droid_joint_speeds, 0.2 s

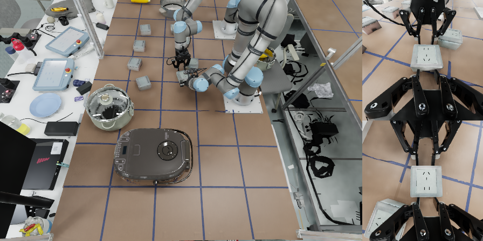R joints 125 -59 100 -137 -76 -72, 413 149 29, -8 24 -97, 96 29 -1, 43. L joints -55 -97 -150 -40 48 115, 379 256 25, 21 -68 -71, -96 -29 0, 44. Camera 469 1124 1033, -4 -48 -87, -100 0 5

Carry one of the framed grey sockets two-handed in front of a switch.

[-0.04, -0.02, -0.19, 0.21, 0.00, -0.04, 0.50, -0.07, 0.11, 0.19, -0.23, -0.02, -0.10, 0.50]
